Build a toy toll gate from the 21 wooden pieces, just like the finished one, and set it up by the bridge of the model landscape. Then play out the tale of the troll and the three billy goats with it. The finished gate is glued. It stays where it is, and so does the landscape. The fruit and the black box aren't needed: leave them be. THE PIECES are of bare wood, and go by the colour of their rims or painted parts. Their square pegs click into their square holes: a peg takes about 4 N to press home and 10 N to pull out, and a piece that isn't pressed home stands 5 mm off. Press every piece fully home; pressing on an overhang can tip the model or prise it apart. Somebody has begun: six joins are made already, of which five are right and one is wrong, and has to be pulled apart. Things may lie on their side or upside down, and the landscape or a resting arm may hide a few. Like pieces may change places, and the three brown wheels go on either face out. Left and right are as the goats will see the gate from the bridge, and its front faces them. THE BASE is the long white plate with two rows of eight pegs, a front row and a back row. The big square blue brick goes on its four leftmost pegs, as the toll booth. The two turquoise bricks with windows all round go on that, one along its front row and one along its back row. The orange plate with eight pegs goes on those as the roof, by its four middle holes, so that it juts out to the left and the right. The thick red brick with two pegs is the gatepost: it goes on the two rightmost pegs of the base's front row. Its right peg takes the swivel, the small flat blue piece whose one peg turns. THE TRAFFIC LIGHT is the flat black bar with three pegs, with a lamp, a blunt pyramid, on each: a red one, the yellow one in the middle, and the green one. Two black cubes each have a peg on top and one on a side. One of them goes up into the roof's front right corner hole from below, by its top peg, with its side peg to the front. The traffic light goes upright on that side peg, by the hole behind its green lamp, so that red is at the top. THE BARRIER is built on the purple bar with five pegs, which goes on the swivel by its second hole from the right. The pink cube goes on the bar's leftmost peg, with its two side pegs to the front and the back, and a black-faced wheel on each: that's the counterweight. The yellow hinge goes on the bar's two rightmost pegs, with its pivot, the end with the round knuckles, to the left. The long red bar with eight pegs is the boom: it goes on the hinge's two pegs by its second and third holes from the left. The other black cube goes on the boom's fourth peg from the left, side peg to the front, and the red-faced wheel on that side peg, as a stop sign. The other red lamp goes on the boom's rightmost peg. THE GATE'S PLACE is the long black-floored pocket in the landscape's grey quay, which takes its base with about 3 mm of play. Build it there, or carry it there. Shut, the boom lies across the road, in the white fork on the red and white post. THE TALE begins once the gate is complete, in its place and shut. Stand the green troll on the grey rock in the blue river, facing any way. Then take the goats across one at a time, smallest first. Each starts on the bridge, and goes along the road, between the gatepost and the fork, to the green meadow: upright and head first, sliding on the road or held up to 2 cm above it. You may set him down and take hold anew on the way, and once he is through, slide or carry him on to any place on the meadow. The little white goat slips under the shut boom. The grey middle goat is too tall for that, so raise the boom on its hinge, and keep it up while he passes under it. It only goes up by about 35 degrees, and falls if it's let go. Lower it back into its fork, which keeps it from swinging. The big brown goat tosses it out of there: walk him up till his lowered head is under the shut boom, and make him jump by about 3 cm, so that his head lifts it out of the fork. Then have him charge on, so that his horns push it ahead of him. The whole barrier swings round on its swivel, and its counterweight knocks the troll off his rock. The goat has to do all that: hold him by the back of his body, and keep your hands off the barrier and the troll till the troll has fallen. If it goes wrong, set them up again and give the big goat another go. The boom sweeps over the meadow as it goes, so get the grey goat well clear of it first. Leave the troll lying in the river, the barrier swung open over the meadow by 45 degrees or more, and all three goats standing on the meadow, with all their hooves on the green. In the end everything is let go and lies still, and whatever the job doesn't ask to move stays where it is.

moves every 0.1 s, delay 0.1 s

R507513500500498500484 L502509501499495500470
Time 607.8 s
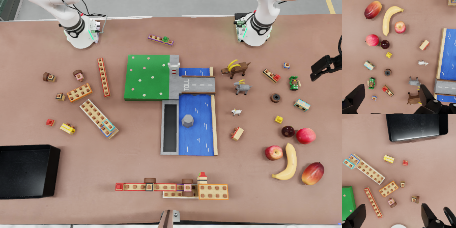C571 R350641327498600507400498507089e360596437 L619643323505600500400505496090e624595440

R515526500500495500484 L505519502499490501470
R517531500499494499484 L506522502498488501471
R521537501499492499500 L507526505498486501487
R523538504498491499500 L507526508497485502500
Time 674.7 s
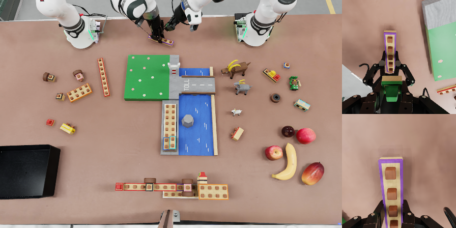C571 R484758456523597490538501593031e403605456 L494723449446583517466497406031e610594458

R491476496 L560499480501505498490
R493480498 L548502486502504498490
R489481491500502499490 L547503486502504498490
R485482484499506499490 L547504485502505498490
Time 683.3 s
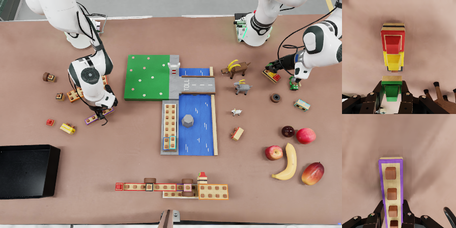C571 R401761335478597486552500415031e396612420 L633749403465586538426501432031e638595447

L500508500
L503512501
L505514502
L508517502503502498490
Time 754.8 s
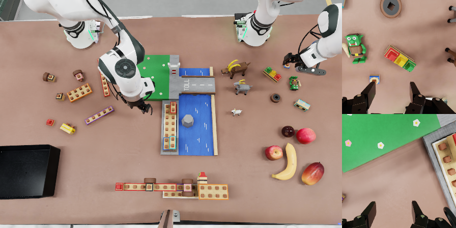C571 R457736334497600497591502458061e393612418 L649728392493595529402488516060e638595471

R456489515501515496500 L528518522496505494500
R452490514501517496500 L531521524496506493500
R460490515501513496500 L525517519496505495500
R459490515501514496500 L523518518496505495500
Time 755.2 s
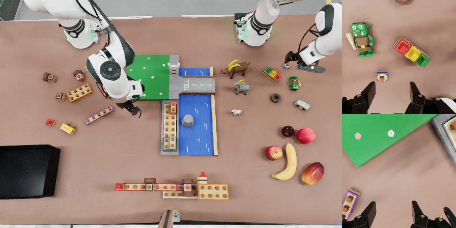C571 R444736333497600498584502446061e389609419 L656734398498596528402492519060e638595473

R458491515501515496500 L523520517496505495500
R454491514501517496500 L525523519497506494500
R463491515501513496500 L520519515498505495500
R462491515501514496500 L516521513499505496500
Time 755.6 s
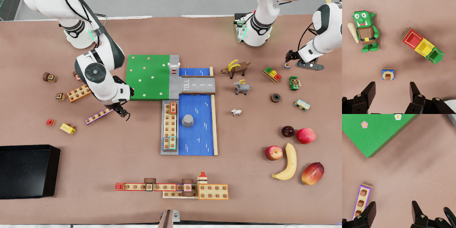C571 R432737331497600498576501435061e385607421 L661740404501597526402495521060e638595473

R461491515500515496500 L513524509499504496500
R456491514500517496500 L513528508499504495500
R465491515500514496500 L512523507500504495500
R464491515500514496500 L511515506500504496500
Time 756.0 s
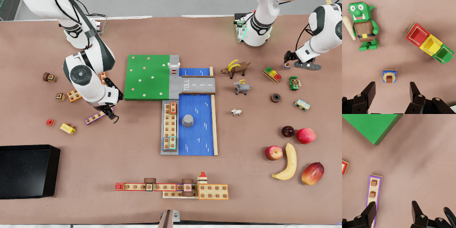C571 R420737330496600499566501425061e382605422 L662746406502597525402497522060e638594470

R463491515500515496500 L510508503500503496500e502500492
R458492514500517496500 L509503501499503497500
R468492515500514496500 L507501499499502497500
R466492515500514495500 L506500498499502497500
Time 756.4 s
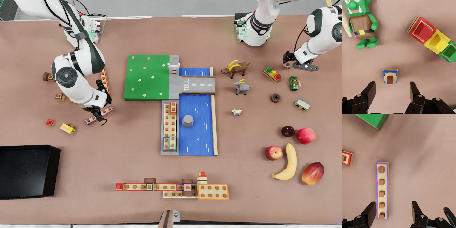C571 R408737329496600499554501416061e379604423 L664749408503597526403497523060e638594466

R465492515500515495500 L503499497499502497500
R460492514500517495500 L501499498
R468492514500514496500
R467492514500514496500
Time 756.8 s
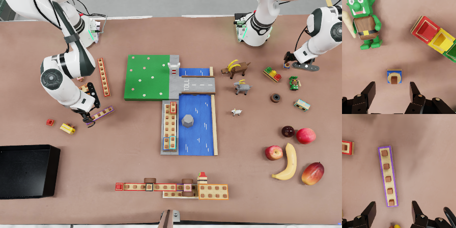C571 R396737328496600499542501409061e376603423 L665749407506597525403500525060e638594466

R467493514500515495500
R462493513500516495500
R470493514499513495500
R469493513499514495500
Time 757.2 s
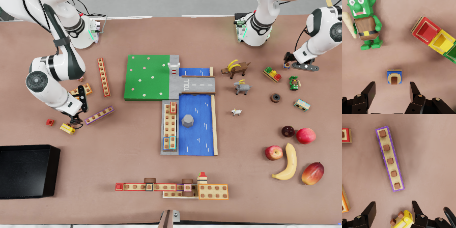C571 R384738327496600500529501404061e373602423 L665749407507597525403500525060e638594466

R469493514499515495500
R464493513499516495500
R472493513499513496500
R471494513499513496500
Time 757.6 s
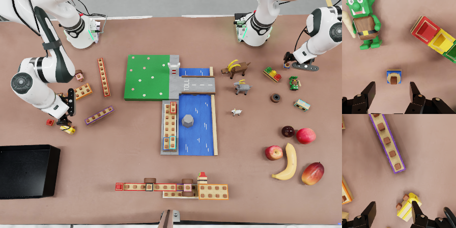C571 R372738326496600500516501401061e371602423 L665749407507596525403500525060e638594466

R470495512499514495500
R465496511499515495500
R473496511499512495500
R471499510499512496500 Le505501503
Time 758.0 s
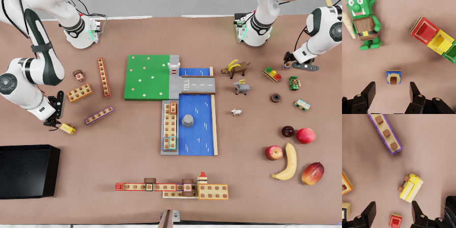C571 R358737325496600500502500400061e368602422 L665749407507597525403500525060e639594467

R471501509500513496500 Le505501503
R466503507500514496500
R473503506500511496500
R473507504500511496500
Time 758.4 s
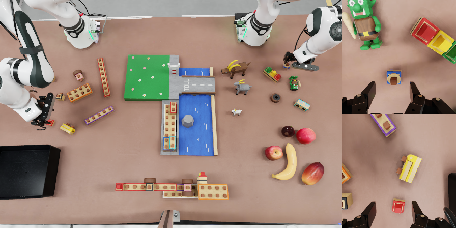C571 R348737326497600500491500400061e366602421 L665749407507597524403500525060e639594467

R476510501499510496500
R477511500499509497500
R479511500499508497500
R488513501500505497500
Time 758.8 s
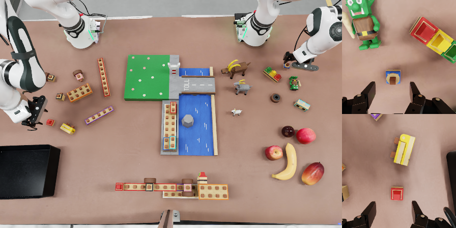C571 R339740325497600500481500402061e365604419 L664749407506597525403500525060e640594468

R496514502499504497500
R502514502499502497500
R505513503499501496500
R505512504499501496500
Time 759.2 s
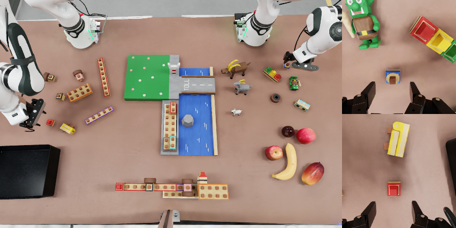C571 R335744325497600501477500403061e365606415 L664749408506597525403500525060e640594468

R506510503499501496500
R506510503499501496500
R506509503499501496500
R506506503499500496500
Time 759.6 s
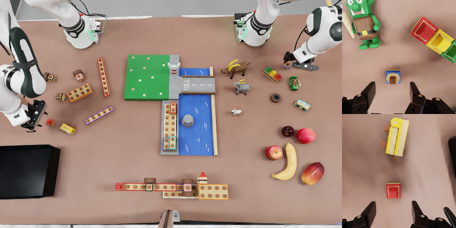C571 R335747325497600501475500403061e365607413 L664749407506597525403500525060e640594468

R506504503499500496500 Le505501501
R507501503499499496500 Le505501501
R507500503499499496500
R507500504499499496500
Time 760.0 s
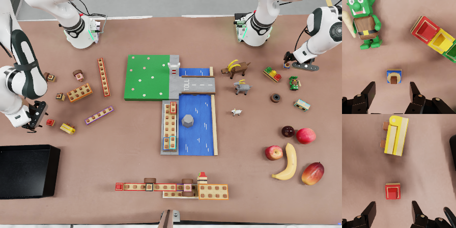C571 R334748325496600501475500403061e366608412 L665749407507597525403500525060e640595468

R507500504499499496500
R506499504499500497500
R504499504
R503498504
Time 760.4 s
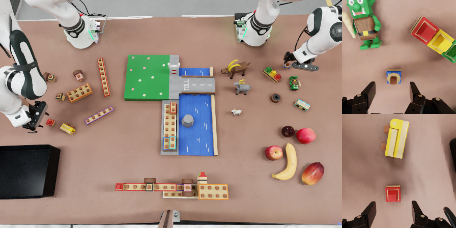C571 R335749325499600501475500403061e365608412 L665749407507597525403500525060e641595468

R503498505
R503497504
R502497504
R502496503
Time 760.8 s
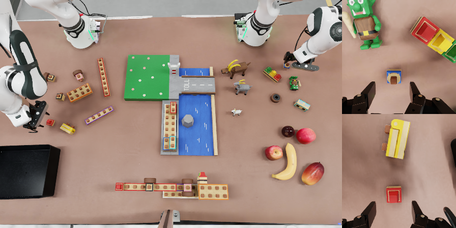C571 R336749325499600500475500403061e365608412 L665748407507597525403500525060e641595468

R501496502
R501497501
hold
hold
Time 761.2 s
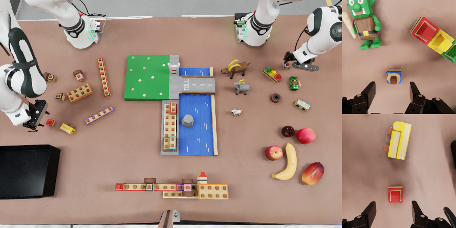C571 R336748326500600500475500403061e365607413 L665748407507597525403500525060e641595468

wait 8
R499512499500499500500 L501510502
R500520499 L501517503
R500526498 L501523504
R499524497 L502522504
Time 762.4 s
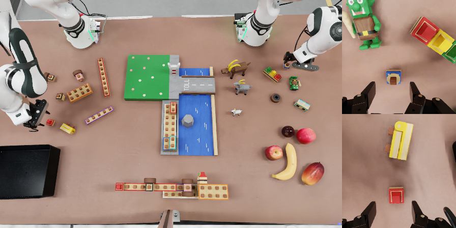C571 R337750326500600500476500403061e365608413 L665749407506597524403500524060e641595468

R498523497 L503523505
R497520496 L505522505
R497517495 L505521504
R497515495 L505520505
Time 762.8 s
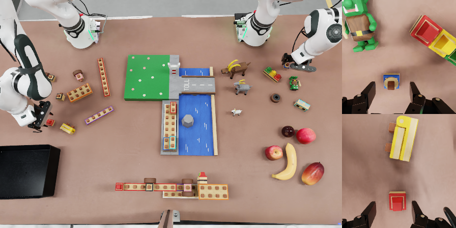C571 R337756327500600500476500403061e366610409 L664754408506597524403500524060e641594461

R497515494 L505519505
R498512494 L504516504
R498512494 L503515504
R498513493 L503516504
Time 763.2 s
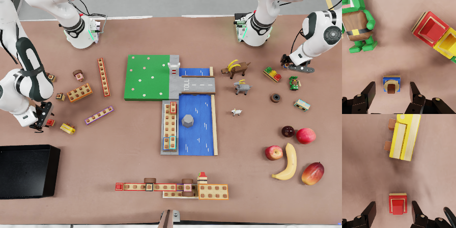C571 R337758327500600500476500403061e366611408 L665757409507597524403500524060e640594456

R498512493 L503515503
R497510493 L502513504
R497508493 L502511503
R498506492 L502509502
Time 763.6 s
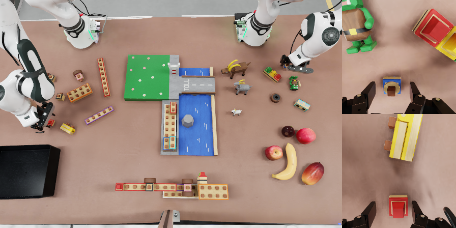C571 R337760328500600500476500403061e366612407 L665758409507597524403501525060e640594453

R498505492 L501508502
R498505493 L501508502
R498504496 L501507502
R499503498 L501506503
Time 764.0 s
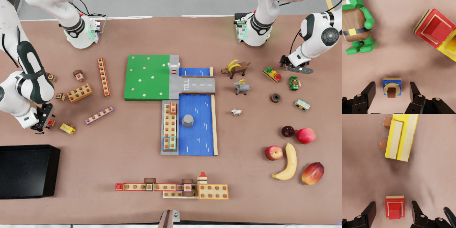C571 R336761326500600500476500403061e366613406 L665759409507597524403501524060e639594451

L501504502
hold
R501498501
R500498501 L500498497
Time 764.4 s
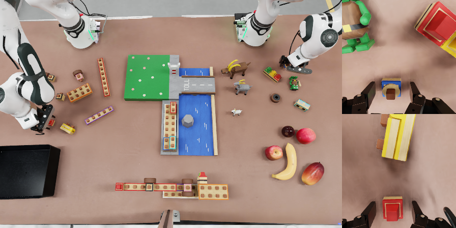C571 R336762325500600500476500403061e366614405 L665761411507597525403500524060e639595448

R500498501 L500497497
R500498501 L500498497
R500498501 L500498498
R500498501 L499498499
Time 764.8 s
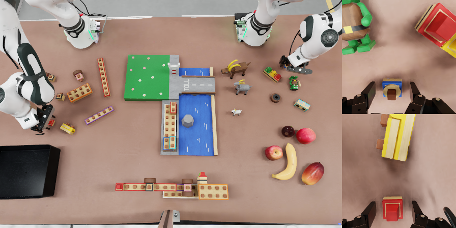C571 R336762325500600500476500403061e366614405 L666761410507597525403500525060e638595448

R500498501 L499498499
R500498501 L499498500
R500498501 L498498500
R500498501500499500460 L498499500500500501460
R500498501500499500460 L498499500500500501460
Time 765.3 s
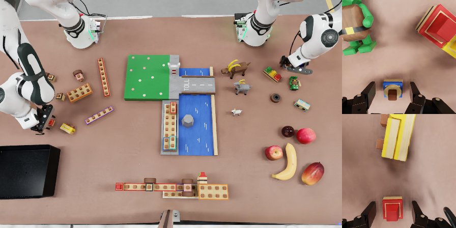C571 R336762325500600500476500403061e366614405 L666761410507597525403501525060e638595448

R500498501500499500460 L499499500500500501460
R500498501500500500460 L499499500500500500460
R500498501500500500468 L499499500500500500470
R500499502500500500469 L499499500500500500470
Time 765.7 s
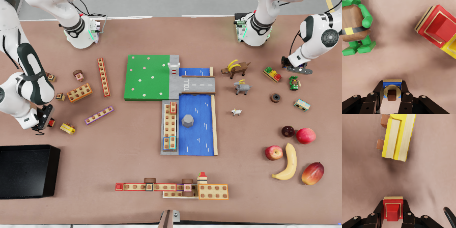C571 R336761325500600500476500403031e366614405 L666761410506597525403500525031e638595448

R500499502500500500469 L499499500500500500470
R500500502
R500500502
R500500502
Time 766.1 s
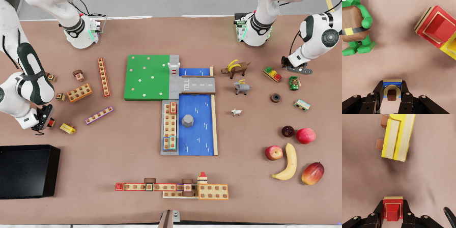C571 R336761325500600499476499403031e366614405 L665761410506597525403500525031e639595448

R500500502
R500500502
hold
hold
hold
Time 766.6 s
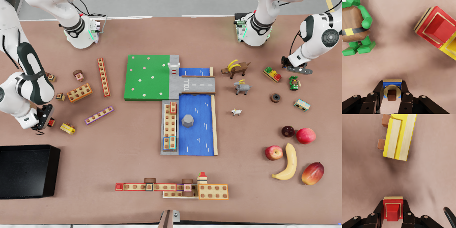C571 R336761326500600500476500403031e366614405 L665761410506597525403500525031e639595449

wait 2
L500493501
L500486501
L501478500
L502473497
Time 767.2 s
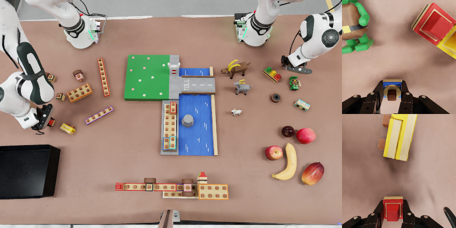C571 R336761326500600500476500403031e366614405 L665759411506596527403499526031e639595451

L503469496497498499490
L503466496497498499490
L500457495497498498490
L496448494497498498490
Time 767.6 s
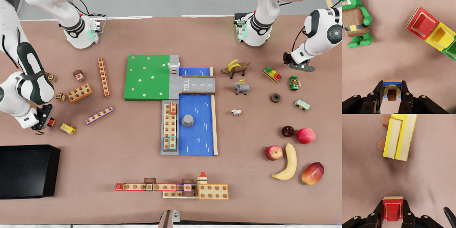C571 R336761326500600499476500403031e366614405 L663751410504596527403497525031e641595466

L488438489497497497490
L481431484496497497490
L473442477496496499490e509519552
L468456473496496500490e511512524
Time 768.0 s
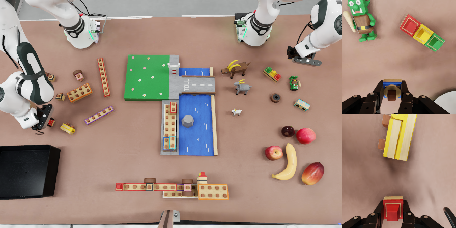C571 R336761326500600499476500403031e366614405 L660735408506596527403499525031e642599485

L465469470498496500490
L473482476500497500490
L474488473501497499490
L473492469501496498490
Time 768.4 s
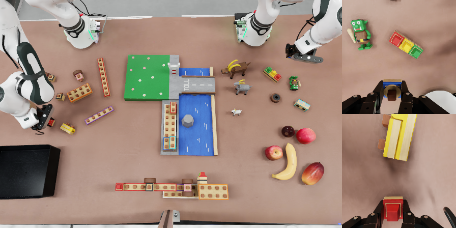C571 R336761326500600499476500403031e366614405 L650724401505597523403499524031e645602492

L470494465502496498490
L477497469503496498490
L477501467503497497490
L475504464503496497490
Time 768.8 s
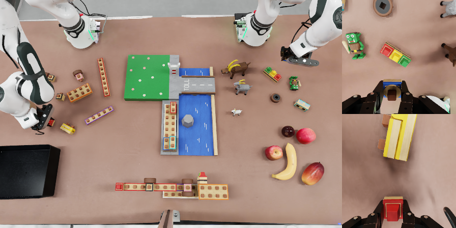C571 R336761326500600499476500403031e366614405 L641721394503597523403498523031e646600486

L471505459502496497490
L476506464501496497490
L474507464501496497490
L471507464501496498490
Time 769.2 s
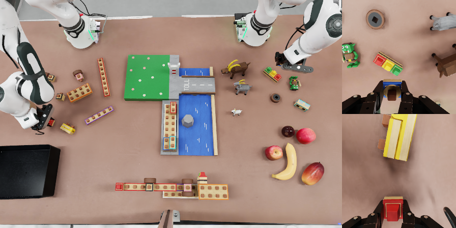C571 R336761326500600499476500403031e366614405 L633720387504597524402498521031e644597476

L466507461501496498490
L473507466500496498490
L470508467500496497490
L466510468500496497490
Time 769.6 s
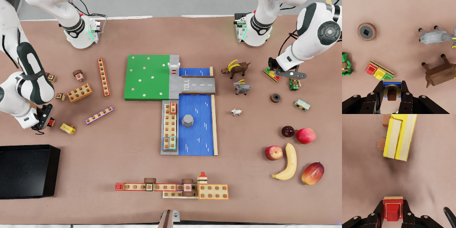C571 R336761326500600499476500403031e366614405 L624720379503597524402498520031e640595467

L461509467500495498490
L468510471500496498490
L467510471500496497490
L464511471500496498490
